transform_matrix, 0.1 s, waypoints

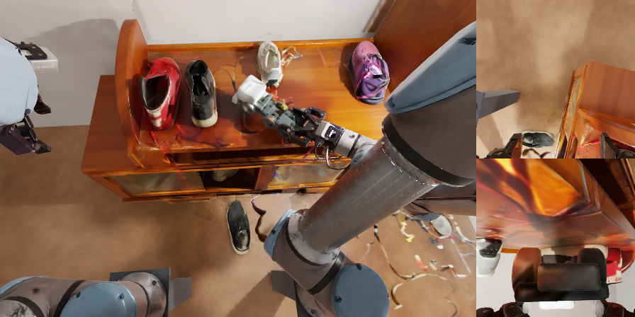R 504 -212 749, 62 77 -16, -78 62 0, 72. L 340 351 991, -1 4 -100, 98 21 0, 87. Camera 66 -3 1420, 41 -5 -91, -7 -100 2
right matrix: -0.101 -0.782 0.615 0.504 -0.130 0.624 0.771 -0.212 -0.986 -0.002 -0.165 0.749; gripper: 0.072
left matrix: -0.213 0.977 -0.010 0.340 0.976 0.213 0.037 0.351 0.039 -0.002 -0.999 0.991; gripper: 0.087

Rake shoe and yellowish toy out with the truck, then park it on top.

right matrix: -0.081 -0.869 0.488 0.479 -0.141 0.495 0.857 -0.221 -0.987 0.000 -0.163 0.744; gripper: 0.032
left matrix: -0.211 0.977 -0.013 0.340 0.977 0.211 0.038 0.351 0.040 -0.005 -0.999 0.991; gripper: 0.088
